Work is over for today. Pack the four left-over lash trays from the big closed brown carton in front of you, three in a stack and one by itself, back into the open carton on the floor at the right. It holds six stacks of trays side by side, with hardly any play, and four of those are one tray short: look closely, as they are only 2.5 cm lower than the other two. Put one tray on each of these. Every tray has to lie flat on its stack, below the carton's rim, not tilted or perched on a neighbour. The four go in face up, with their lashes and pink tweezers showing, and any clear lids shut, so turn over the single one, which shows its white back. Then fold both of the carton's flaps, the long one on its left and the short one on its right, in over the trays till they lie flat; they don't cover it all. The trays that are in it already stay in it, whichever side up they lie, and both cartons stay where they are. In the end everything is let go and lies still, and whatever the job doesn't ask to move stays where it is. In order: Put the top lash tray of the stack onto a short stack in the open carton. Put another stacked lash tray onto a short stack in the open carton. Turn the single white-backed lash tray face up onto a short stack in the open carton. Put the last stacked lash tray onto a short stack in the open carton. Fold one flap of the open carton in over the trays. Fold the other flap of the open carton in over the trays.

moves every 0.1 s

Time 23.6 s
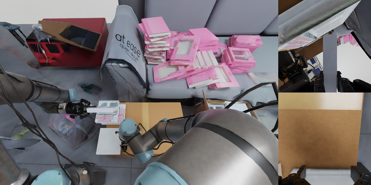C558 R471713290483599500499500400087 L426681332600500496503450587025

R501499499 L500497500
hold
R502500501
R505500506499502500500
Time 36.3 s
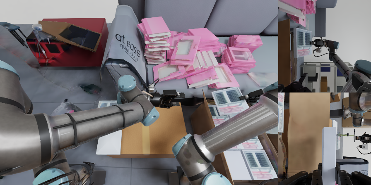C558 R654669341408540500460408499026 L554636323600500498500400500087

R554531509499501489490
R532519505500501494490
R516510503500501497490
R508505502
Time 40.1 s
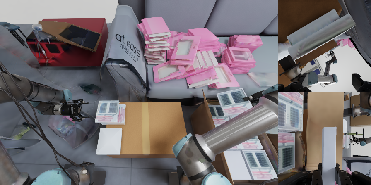C558 R664675342411546500454411500026 L414689334600500497502450587087

L497501499
hold
hold
hold
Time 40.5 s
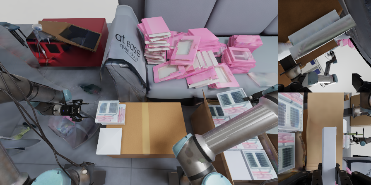C558 R664675342411546500454411500026 L413689333600500497502450587087

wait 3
R500506500
R500512500
R500518500
R500522500
R500524500
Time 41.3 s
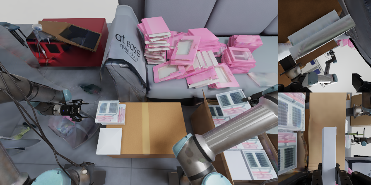C558 R665679342412547501453412500026 L413690333600500497502450587087

R500525500
R500526500
R500526499
R500526499
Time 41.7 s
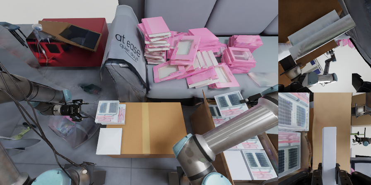C558 R665685343412547501453412500026 L413690333600500497502450587087

R499526499
R499526499
R499526499
R500526500 L501505501508500500500
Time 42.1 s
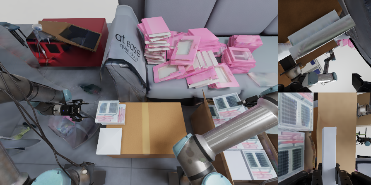C558 R665691342412547501453412500026 L413690333600500497502450586087

R500525500 L501511503516500499500
R500525500 L502516504524501499500
R500525500 L503519506530501499500
R500526499 L503521507533501499500
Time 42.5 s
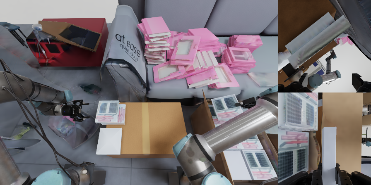C558 R665696343412547501453412500026 L414693334600499497502436577087

R499526499 L503522507534501499500
R499526499 L503522507535501498500
R499526499 L503522507535501498500
R500526499 L503522507535502498500
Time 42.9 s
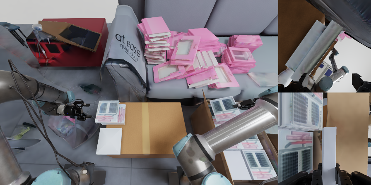C558 R665702343412547501453412500026 L415698336600499496502417555087

R500525499 L503523507535502498500
R500525500 L503523507535502499500
R500525500 L503523507535502499500
R500524500 L503523506534501499500
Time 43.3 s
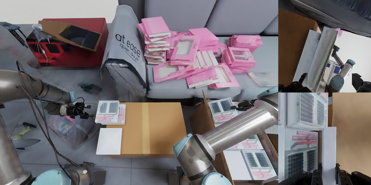C558 R665708342411546500454411500026 L415703337600500494501404529087

R500522500 L503522506534501498500
R500519500 L507519505528501498477
R500516500 L511517504522501499477
R500511500 L514512502514501499477
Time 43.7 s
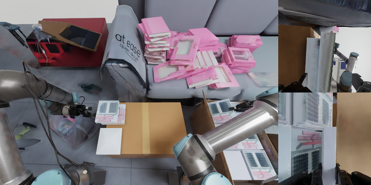C558 R665713342411546500454411500026 L417708338600500493500400505079

R500507500 L517509501508500500490
R500504500500500500514 L518506500504500500492
R500502500500500500511 L518504499
R497503500500500497515 L518502499
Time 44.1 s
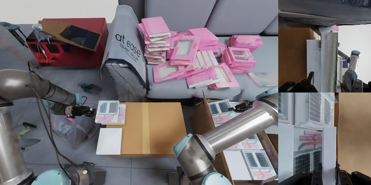C558 R665714342412547500453412500027 L421709339600500493500400500064

R493504500500500494515 L517501499
R491505500500500491515 L513500499
R491504500500500489506 L509499500
R491504500500500488507 L505499500500500500460
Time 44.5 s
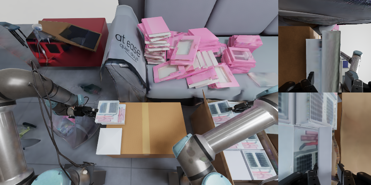C558 R663716342415552501448415500042 L424710338600500493500400500064

R492504500500500487506 L502499500500500500460
R492504500500500488507 L501499500500500500460
R493504500500500488507
R498502500500500491500 L500499500500500500460
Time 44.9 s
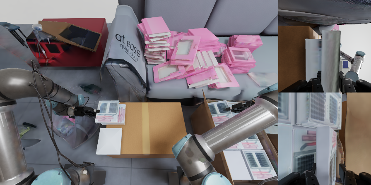C558 R661717342420560501440420500048 L425710338600500493500400500034

R502501500500500493500 L500499500500500500466
R507500500500500496500 L499494500500500500466
R510499500 L498488500500500500466
R512498500 L498483500498500500490
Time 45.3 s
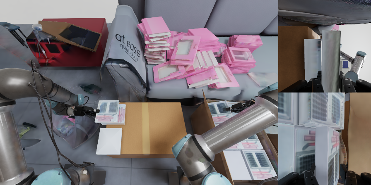C558 R662718343423564501436423500050 L425708338600500493500400500033

R514498500 L498480499496500500490
R514499499 L500480497489500501490
R514499499 L501481495482500501490
R514499499 L503481493476500502490
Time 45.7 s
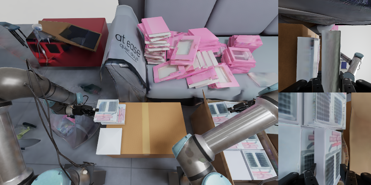C558 R665718343423564501436423500050 L425703338600500493500400508033

R514499499 L505482492471500502490
R510499499 L506482492468500502490
R507499499 L507481491466500503490
R506494499 L507481491465500503490
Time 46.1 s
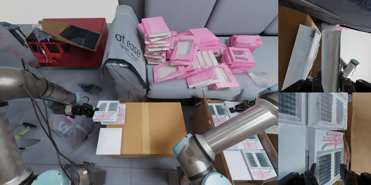C558 R668718343423564501436423500050 L426699336600500493502405533033

R505488499 L507480491465500503490
R505483499500500500537 L507480491465500502490
R505479499500500500537 L507480491466500502490
R505476500500500499537 L507483492469500502490
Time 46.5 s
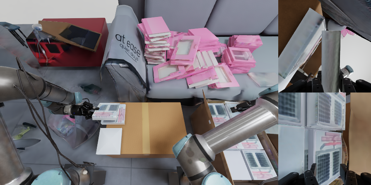C558 R669715342423564501436423500058 L428694334600500493504419558033

R504477500500500499537 L506486493473500502490
R503479500500500499523 L505489494477500502490
R502481500500500500507 L504492495481500501490
R502483500 L503494496484500501490
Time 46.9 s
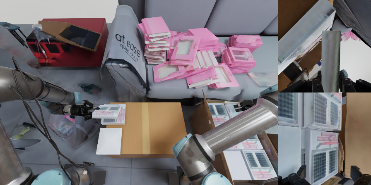C558 R670711343423564500436423500087 L429691332600500493505432573033

R501484500 L503496496486500501490
R501485500 L502497497487501501490
R501488499 L502498498491501501490
R501489499 L502498498492500501490
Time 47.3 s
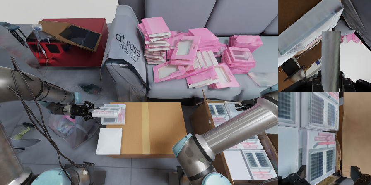C558 R670708343423564500436423500087 L430690331600500493506440580033

R501490499 L501499498493500500490
R501490500 L501499498493500500490
R501490500 L501499498493500500490
R501490500 L501499498493500500490
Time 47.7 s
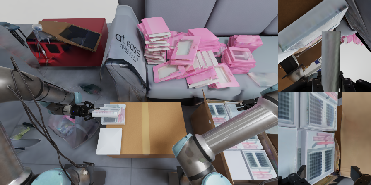C558 R670706343423564500436423500087 L430690331600500493506445583033

R500491500 L501499498493500501490
R500491500 L501499498494500501490
R500493500 L501499499495500501490
R500489500 L501495499497500500490
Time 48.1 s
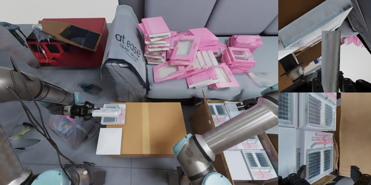C558 R670705343423564500436423500087 L430689331600500493506449586033

R500485500 L500490500
R500486500 L500490500
R501489500 L500492500
R501492500 L500495500
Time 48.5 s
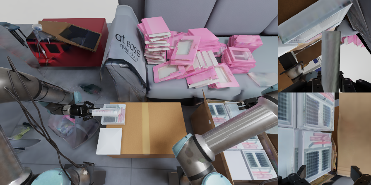C558 R670702343423564500436423500087 L430687330600500493506450586033

R501495500 L500498501
R500496500
R500496500
R500497500
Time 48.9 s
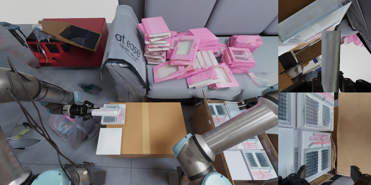C558 R670702343423564500436423500087 L430687330600500493506450586033

R500498500
hold
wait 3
L504499502
L514495509503500500490
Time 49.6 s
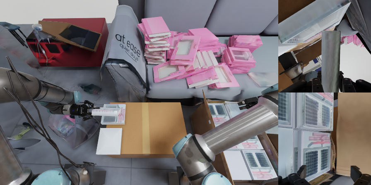C558 R670701343423564501436423500087 L431687331600500493506450586033

L532488518508500500490
L553480529513499499490
L577470539519499499490
L601462544524499498490
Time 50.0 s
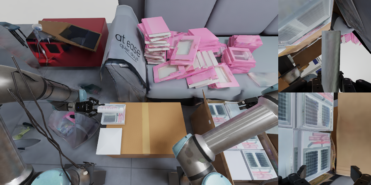C558 R670701343423564501436423500087 L442683337600500493506442581033

L623455544529499498490
L601463533523499498490
L614459526526499498490
L627455518528498498490
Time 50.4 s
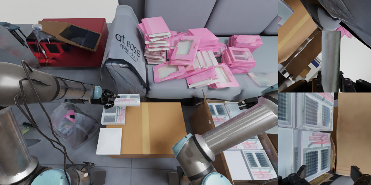C558 R670701343423564501436423500087 L468674346600500494504426567033

L603463511523499499490
L619457503526498499490
L630453492529498499490
L605462490523499499490
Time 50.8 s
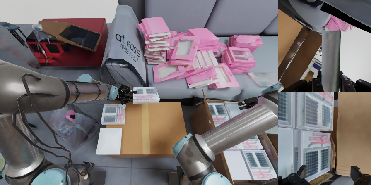C558 R670701343423564501436423500087 L497664348600500495502413550033

L616457479526499499490
L619454468528499499490
L595463471522499499490
L599460461524499499490
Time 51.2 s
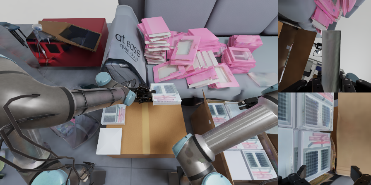C558 R670701343423564501436423500087 L524654343600500496501405531033

L596460454524499499490
L595459448525499499490
L587460445524499499490
L572466450521499499490
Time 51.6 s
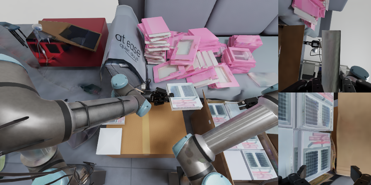C558 R670701343423564501436423500087 L546645331600500497501401511033

L553473460516499499490
L533482473510499500490
L519489484506500500490
L509493492503500500490
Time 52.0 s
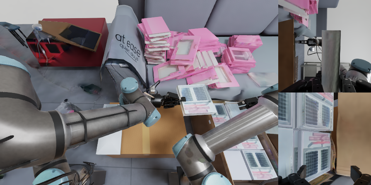C558 R670701343423564501436423500087 L556641324600500498500400501033

L504496496
L502497498
L501497499
L500498500
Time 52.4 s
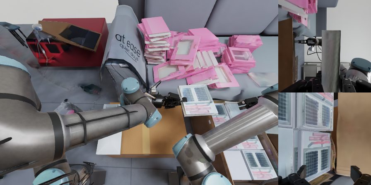C558 R670701343423564501436423500087 L557640323600500497500400500033

hold
hold
R490493498500499502500
R464476495500498508500
R427449489500496518500
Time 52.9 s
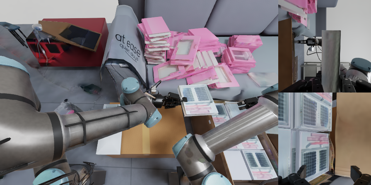C558 R667699342422562500438422500087 L557640323600500497500400500033

R386419482500495528500
R399428484500495524500
R376407477500495530500
R407429482500497523500
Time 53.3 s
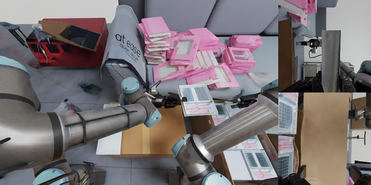C558 R642681338410544497456410498087 L557640323600500497500400500033

R386410476499497529500
R413431482499498522500
R396414476498499527500
R421434482499500520500
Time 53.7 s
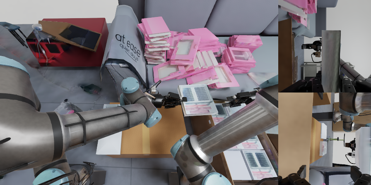C558 R619663333403524495476403498087 L557640323600500497500400500033

R411423478498500523500
R413424477498501523500
R424433479498501520500
R444451485498501515500
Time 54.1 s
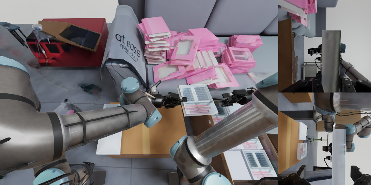C558 R599645328400506495494400499087 L557640323600500497500400500033

R465469490499500509500
R481484495499500505500
R491492498
R495496499
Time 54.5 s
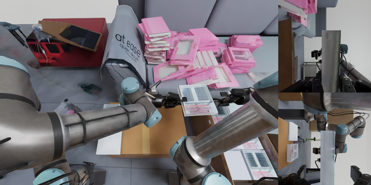C558 R592640326400500495500400500087 L557640323600500497500400500033

R497498499
R498499500
hold
hold
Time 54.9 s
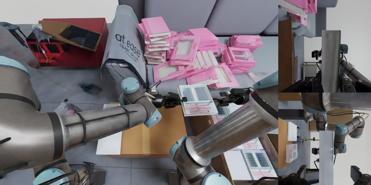C558 R592639326400500495500400500087 L557640323600500497500400500033

hold
hold
R496501501500500500475
R491502503500500500475
R490503503500500500475
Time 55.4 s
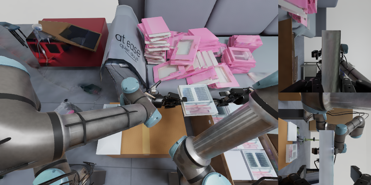C558 R591640326400500495500400500080 L557640323600500497500400500033

R488503502
R487502502500500500489
R487501501
R486501500
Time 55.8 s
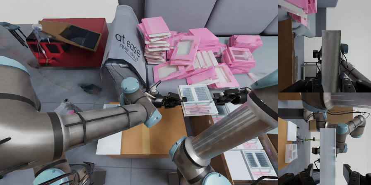C558 R588640327400500495500400501062 L557640323600500497500400500033

R486501500
R487501500
R489500500
R493500500
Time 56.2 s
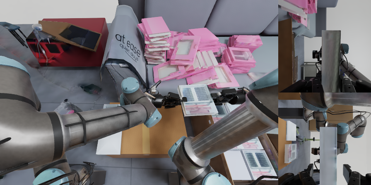C558 R585640327400500495500400501062 L557640323600500497500400500033

R495500500
R498500500501500500460
R499500500501500500460
R499500500501500500460
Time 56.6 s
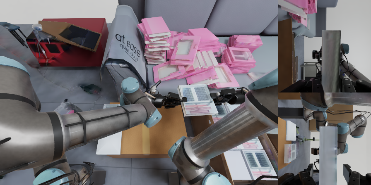C558 R584640327400500495500400500055 L557640323600500497500400500033

hold
R499500499500500500460
R499500499500500500466
R499500499500500500466 L500500500500500500540
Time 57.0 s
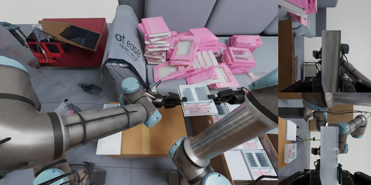C558 R584640327400500495500400500033 L557640323600500497500400500033

R499500499499500500466 L500499500500500500540
L500499500500500500540
L500498500500500500540
R505496500 L497495500500500500540
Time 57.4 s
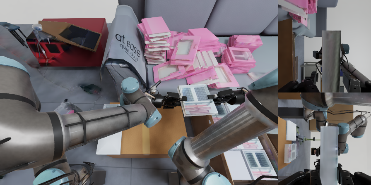C558 R584640327400500495500400500033 L556640323600500497500400500064

R509493501 L494491500500500500531
R514489501 L492488500500500500516
R517487501 L489486500500500500514
R515490501 L491489500500500500506
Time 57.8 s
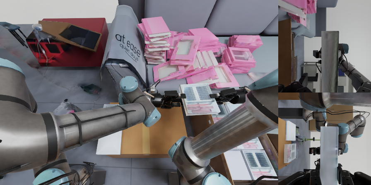C558 R586638327400500495500400500033 L555638323600500497500400500087

R511493500 L493493500
R507496500 L496496500
R504498500 L498498500
R503500500
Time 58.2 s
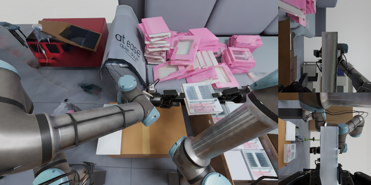C558 R588637327400500495500400500033 L554636323600500497500400500087

hold
hold
R508503501501500499490
R529512503502500497490
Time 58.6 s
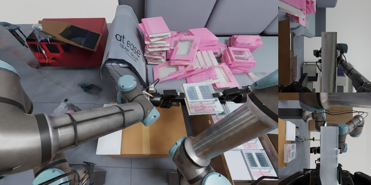C558 R589637327400500495500400500033 L554636323600500497500400500087

R562526504503500492490
R600544503505501487490
R638563498505501482490
R618554496504501485490
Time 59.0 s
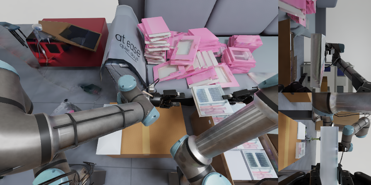C558 R609646328401509496491400497033 L554636323600500497500400500087

R640567487504501482490
R604551487502501486490
R628566476502502482490
R597551479501502486490
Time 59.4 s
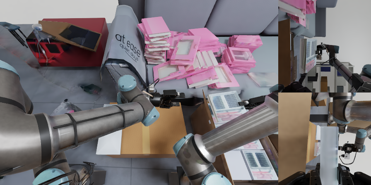C558 R639660325403522497478403495033 L554636323600500497500400500087

R623567466500502482490
R594553472500502486490
R616567459499502483490
R588552467499502487490
